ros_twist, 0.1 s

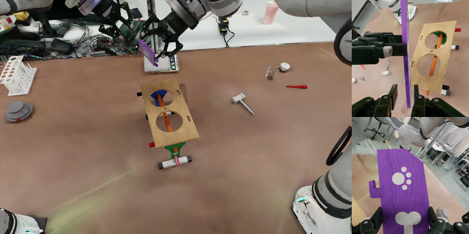R 439 33 405, -45 78 -44, 55 63 55, 72. L 525 90 412, -33 -61 -72, -44 77 -45, 30. Camera -202 3 857, 62 -6 -79, -10 -99 0

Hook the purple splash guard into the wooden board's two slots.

right_twist: {linear: {x: 0.000, y: 0.000, z: 0.000}, angular: {x: 0.00, y: 0.00, z: 0.00}}
right_gripper: {position: 0.032}
left_twist: {linear: {x: 0.000, y: 0.000, z: 0.000}, angular: {x: 0.00, y: 0.00, z: 0.00}}
left_gripper: {position: 0.030}
